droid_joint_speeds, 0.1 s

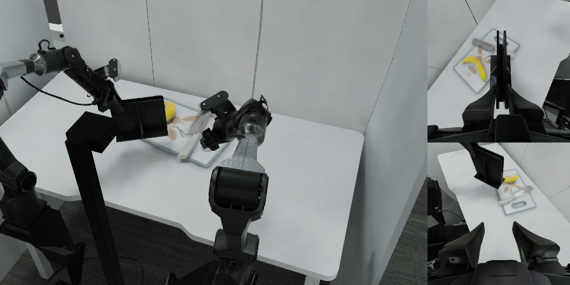R joints 11 67 -48 37 52 -71, 249 -153 236, 35 57 -75, 89 -46 7, 55. L joints -9 81 -58 -29 49 67, 314 165 202, 33 -42 -84, -86 -50 -9, 20. Camera -589 -472 1029, 69 26 -67, 35 -94 0

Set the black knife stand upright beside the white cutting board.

[0.01, 0.00, -0.01, -0.01, 0.00, 0.02, 0.44, 0.39, 0.05, -0.06, -0.01, -0.03, -0.12, 1.00]
